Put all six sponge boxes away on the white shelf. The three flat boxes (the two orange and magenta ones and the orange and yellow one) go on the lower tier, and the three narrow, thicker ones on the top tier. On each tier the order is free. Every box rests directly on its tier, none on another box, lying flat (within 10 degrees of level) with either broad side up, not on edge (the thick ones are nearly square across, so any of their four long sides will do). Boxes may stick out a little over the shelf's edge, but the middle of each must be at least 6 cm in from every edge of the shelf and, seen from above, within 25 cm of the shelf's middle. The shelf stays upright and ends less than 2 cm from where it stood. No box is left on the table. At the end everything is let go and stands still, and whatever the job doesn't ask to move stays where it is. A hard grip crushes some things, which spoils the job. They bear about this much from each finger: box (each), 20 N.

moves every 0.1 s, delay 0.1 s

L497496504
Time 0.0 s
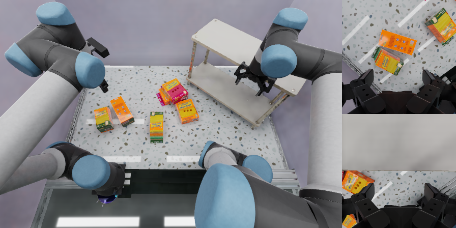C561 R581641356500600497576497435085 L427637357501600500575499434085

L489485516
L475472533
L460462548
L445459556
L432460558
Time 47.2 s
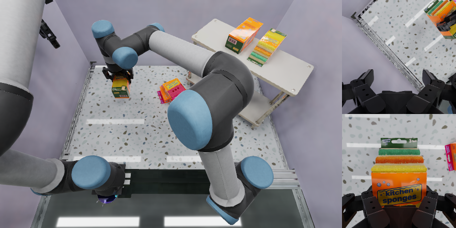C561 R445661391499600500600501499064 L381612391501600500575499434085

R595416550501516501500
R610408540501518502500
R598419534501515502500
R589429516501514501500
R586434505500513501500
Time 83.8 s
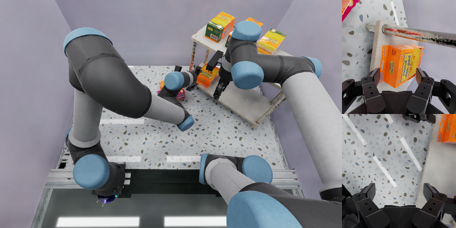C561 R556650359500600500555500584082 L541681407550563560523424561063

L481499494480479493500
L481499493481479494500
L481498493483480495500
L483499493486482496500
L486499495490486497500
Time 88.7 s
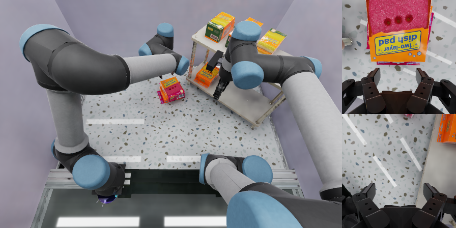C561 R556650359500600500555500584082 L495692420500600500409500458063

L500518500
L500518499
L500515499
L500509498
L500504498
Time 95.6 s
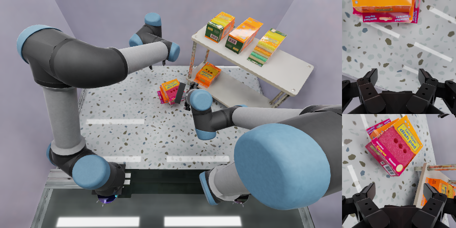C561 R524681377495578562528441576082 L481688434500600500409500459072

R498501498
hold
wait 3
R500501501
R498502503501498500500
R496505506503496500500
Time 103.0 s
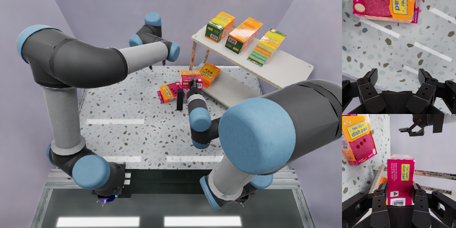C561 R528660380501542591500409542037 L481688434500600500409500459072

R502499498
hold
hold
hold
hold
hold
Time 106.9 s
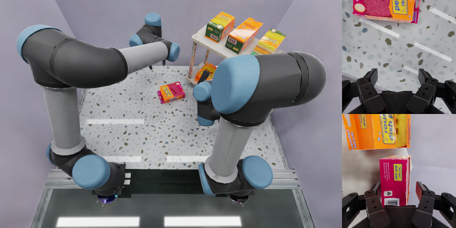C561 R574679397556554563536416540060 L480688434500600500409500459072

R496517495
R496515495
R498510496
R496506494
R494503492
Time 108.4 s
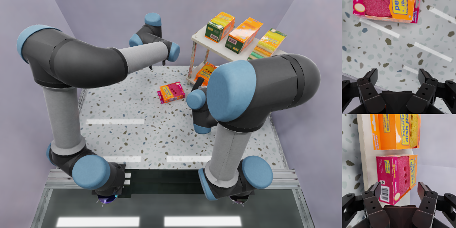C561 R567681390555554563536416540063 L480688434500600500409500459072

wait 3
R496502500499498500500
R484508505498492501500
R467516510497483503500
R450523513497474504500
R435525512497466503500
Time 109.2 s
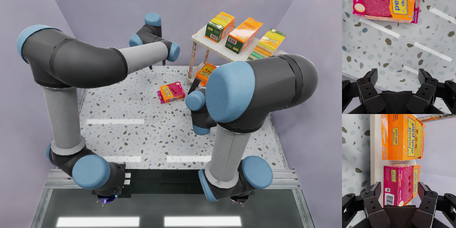C561 R559684392545557569533418546063 L480688434500600500409500459072

R425524508499461502500
R420520502501459500500
R420515495504459499500
R425509488506461498500
R435505484507465498500
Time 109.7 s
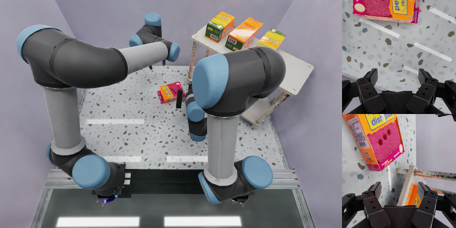C561 R525692393497556583502417556063 L480688434500600500409500459072

R450503483507473498500
R469502488505483498500
R486502493502492498500
R497502498
R499502499
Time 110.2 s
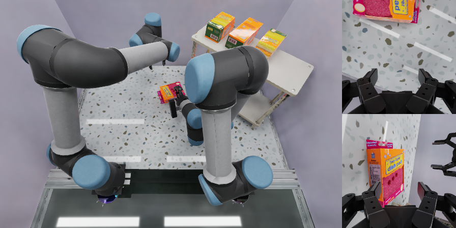C561 R508692388472550582484413547063 L480688434500600500409500459072

hold
hold
hold
hold
L514508488500501500500
L541525460500505500500
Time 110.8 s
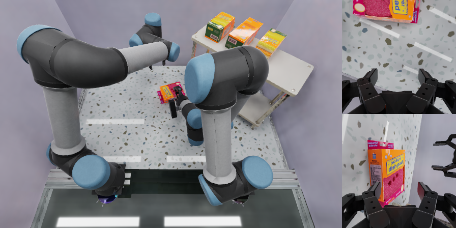C561 R508692388472550582484413547063 L481688434500600500409500459072

L562539433500509500500
L554534436500509500500
L528516465500504500500
L508502491
L501497500
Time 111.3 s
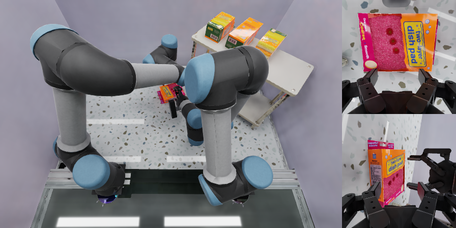C561 R508692388472550582483413547063 L499701414500600499405499467072

L501498500
L501498500
L501498500
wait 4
L500502500
L500504500
L500505500
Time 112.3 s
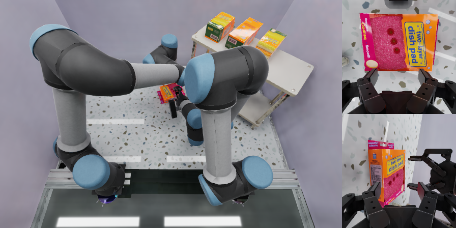C561 R508692388472550582483413547063 L500700414500600500406500467072

L499506499
L499507499
L499508499
L500508500
L499507499
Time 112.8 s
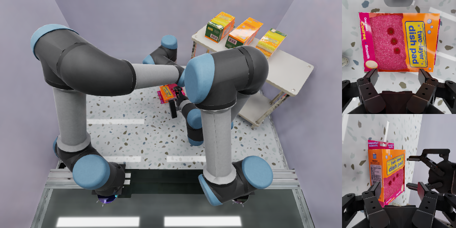C561 R508692388472550582483413547063 L500701414500600500406500467072

L499507499
L499507499
L500507500
L500507499
L499507499
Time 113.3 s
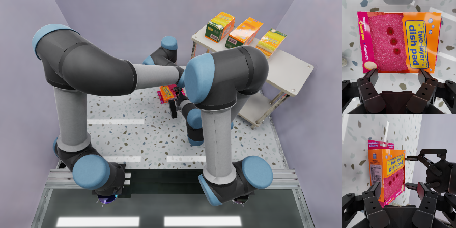C561 R508692388472550582483413547063 L500703414500600500406500467072

L499507499
L499507500
L499507500
L499507500
L499506499
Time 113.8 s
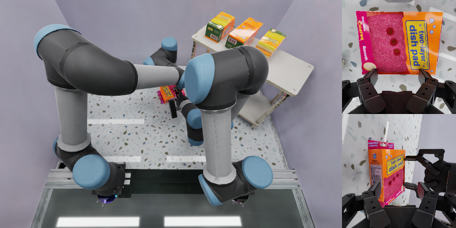C561 R508692388472550582483413547063 L500704414500600500406500467072

L499505499
L499505499
L499505499
L499505499
L499504499
L499503499
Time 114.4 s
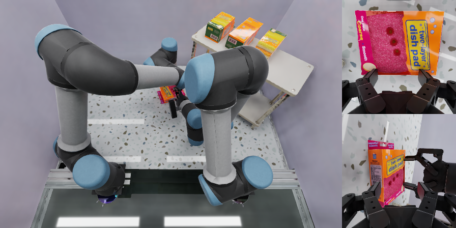C561 R508692388472550582483413547063 L500704414500600500406500467072

L499503499
L499503499
L499503500
L499503500
L499503499
L499502499
L499502499
L499502499
L499502500
L499502500
L497502506
L494502518
L492502523
L494502516
L497502506
L499501501
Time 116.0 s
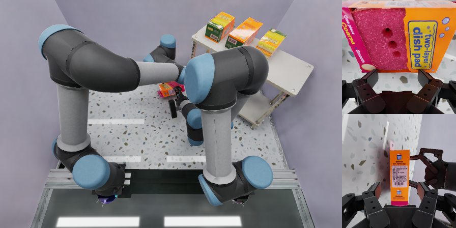C561 R508692388472550582483413547063 L498705420500600500406500467072

L499501501
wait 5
R496507513
R488519536
R485525545
R490516529
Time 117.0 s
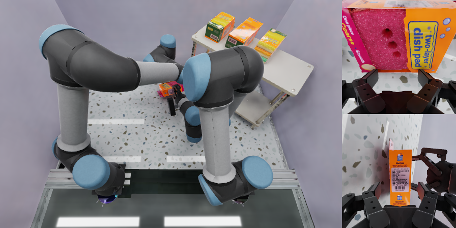C561 R506696395471550582483413547063 L498705420500600500406500467072

R498505509
hold
hold
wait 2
R500499500500500500475
R500499500500500500475
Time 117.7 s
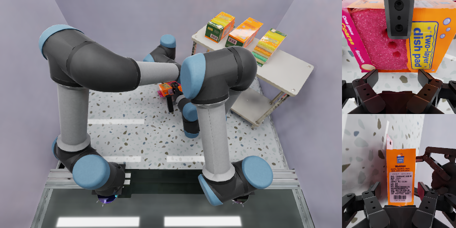C561 R504699400471550582483414547063 L498705420500600500406500467072

R500499500500500500476
R500499500500500500490
hold
L500498500
R500499500 L500492500500501500510
L499487501500501500510
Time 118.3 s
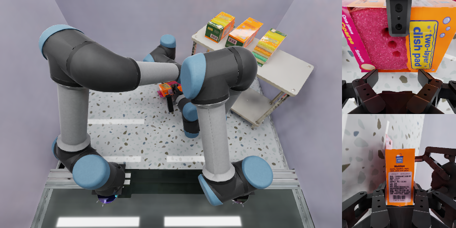C561 R504699400472550582483414548038 L498705420500600500406500467072

L500486501501500500510
R500498500 L500486503
R500497500 L501485504
R500496500 L501483505
R500497500 L501484504
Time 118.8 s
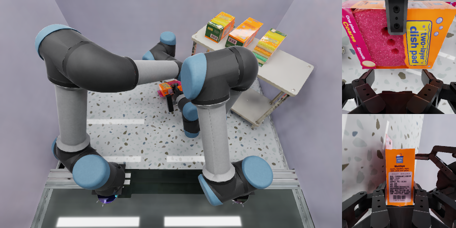C561 R504698400472550582483414547038 L497701420499600499406499467082

R500497500 L501485504
R500498500 L501486504
R500494500 L501483505
R500491500 L500480506
R500488500 L500477507
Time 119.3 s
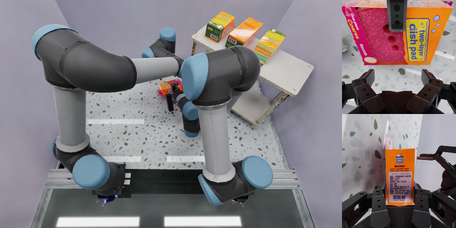C561 R504696400472550582483414547038 L497697421499600499406498467082

R500489500 L500477507
R500492500 L501482505
R500497500 L501487503
L501492502
L501492502
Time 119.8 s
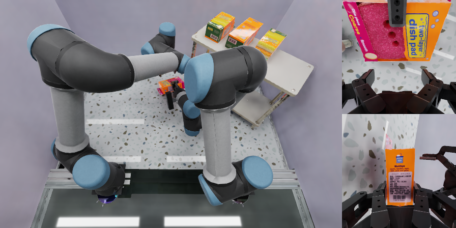C561 R504693400471550582483414547038 L496692423499600499406499467082

L502493502
L502493502
L501495501
L501497501
hold
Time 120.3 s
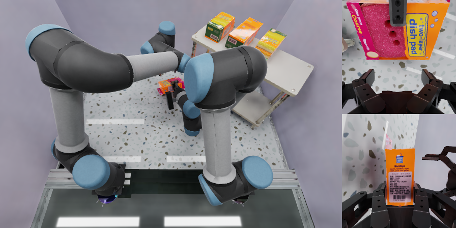C561 R504693400471550582483414547038 L496691423499600500406499467082

hold
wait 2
R504494498500501500500
R516477494499506500500
R532457486499512500500
R545444478499516501500
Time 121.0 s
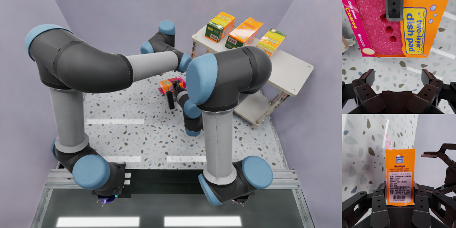C561 R507689399475551582485414549038 L496690423500600500406500467082

R549445470499517501500
R544455470499516501500
R531470476500512500500
R515486489500506500500
R504495497
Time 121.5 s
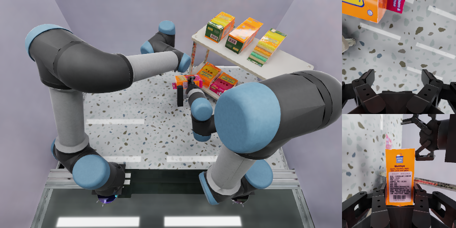C561 R525669387494552585496415552038 L496690423500600500406500467082

hold
R500498500
hold
hold
hold
hold
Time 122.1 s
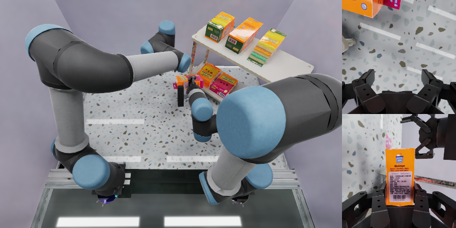C561 R526669387494553585496415552038 L496690423500600500406500467082

hold
R511499502500503501500
R541499504500512501500
R581498504499523500500
R614498497498534500500
R631498484498540500500
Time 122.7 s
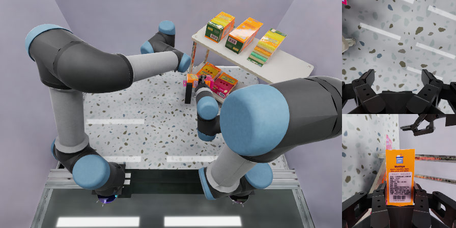C561 R544668388510553584507415553038 L496690423500600500406500467082

R630500469499542501500
R615501459499538500500
R589501458499531500500
R556501469499521500500
R524501485500510500500
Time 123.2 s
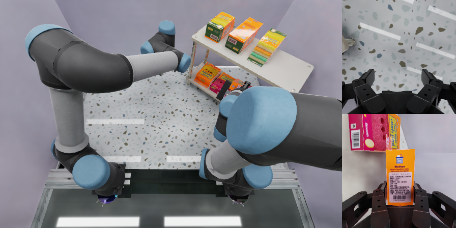C561 R595668374554554564535416542038 L496690423500600500406500467082

R506502496
hold
R500502499
hold
hold
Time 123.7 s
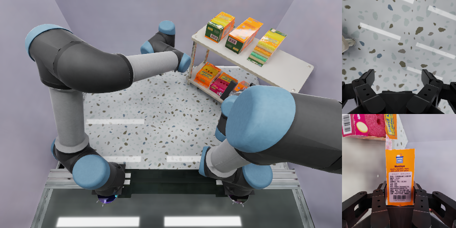C561 R599668372557554561537416539038 L496690423500600500406500467082

R503504502
R511512509500502500500
R521522516500503500500
R527531519499504500500
R526531516499504500500
R519524511500503500500
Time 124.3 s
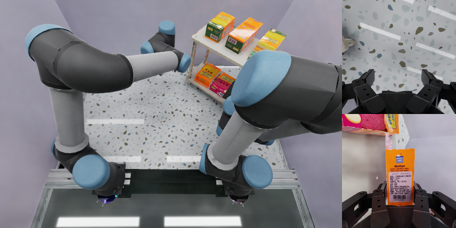C561 R606676377560555559539416538038 L496690423500600500406500467082

R509511505
R503503502
hold
hold
hold
R501501502499500499512
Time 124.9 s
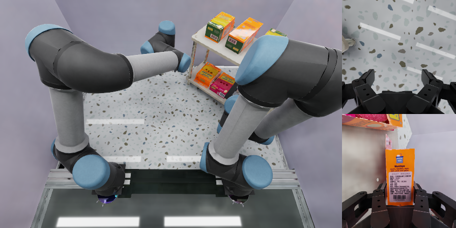C561 R610681379561554558540416537038 L496690423500600500406500467082

R502503503499500499512
R499507500500500500518
R496510496500500500508
R492511492500500500513
R491510491500500500507
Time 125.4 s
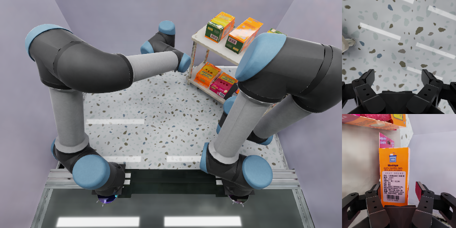C561 R609683379561554558539416537056 L496690423500600500406500467082

R490508491500500500506
R491505492
R491502492
R492500492
R492500492
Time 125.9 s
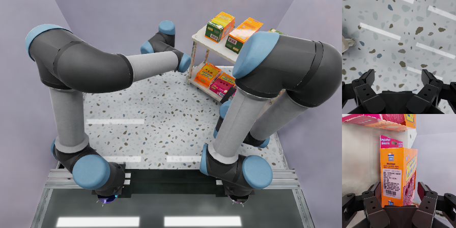C561 R605685375561554557539416538063 L496690423500600500406500467082

R493500493
R494500495
R494495495
R494490494
R493486493
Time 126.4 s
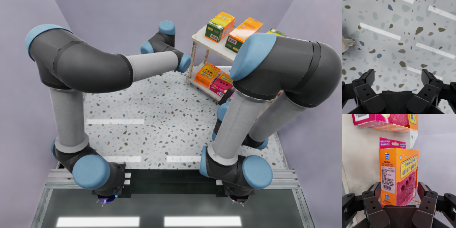C561 R602685372561554557539416538063 L496690423500600500406500467082

R493486493
R495491495
R497495497
hold
hold
